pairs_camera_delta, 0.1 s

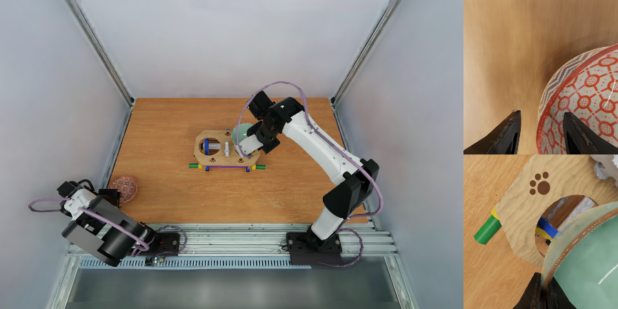R 91 -32 754, -16 31 94, -62 -77 14, 4. L -452 192 825, 0 19 98, 0 -98 19, 35. Camera 858, 0 -51 -86

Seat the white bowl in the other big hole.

R: position x=+0 y=+0 z=+0 rotation rx=+0.0 ry=+0.0 rz=+0.1 grip=-4 | L: position x=+0 y=+0 z=+0 grip=-5
